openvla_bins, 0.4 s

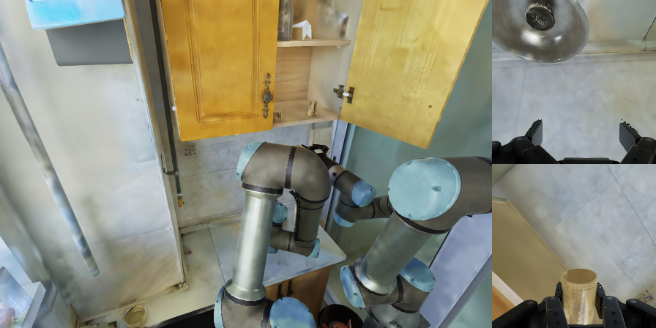R 231 -53 980, -48 -50 72, -56 81 19, 37. L 57 185 1190, -22 1 98, -97 10 -22, 88. Camera 1055, 0 -87 -49

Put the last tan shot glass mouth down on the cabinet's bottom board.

130 112 118 121 117 144 1 134 139 143 116 129 124 255
